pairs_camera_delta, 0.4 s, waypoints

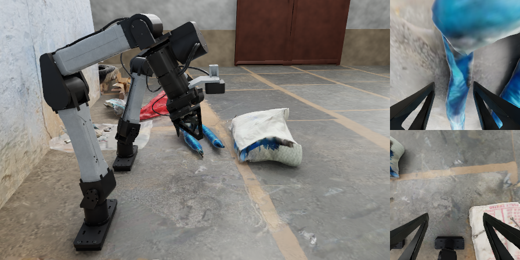R 6 -10 705, 46 83 33, 2 36 -93, 98. L -48 15 1464, -2 94 34, 96 -8 28, 69. Camera 554, 0 -94 -35

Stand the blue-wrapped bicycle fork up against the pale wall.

L: position x=+4 y=+15 z=+10 rotation rx=+0.8 ry=+1.4 rz=-0.4 grip=-1
